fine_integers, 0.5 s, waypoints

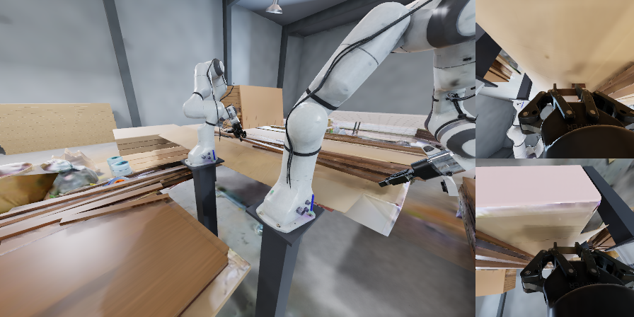R 408 -544 388, -3 69 -73, -100 3 8, 49. L 432 428 391, -8 -69 -72, 100 -2 -8, 49. Camera -492 -571 737, 61 71 -36, 76 -65 1
40841,-54356,38822,-17395,18586,7718,4873,43225,42814,39081,17886,18120,-8084,4863

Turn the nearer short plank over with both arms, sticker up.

39317,-53903,36486,-19485,19989,4514,1981,41318,43691,36546,19979,19597,-4613,2031
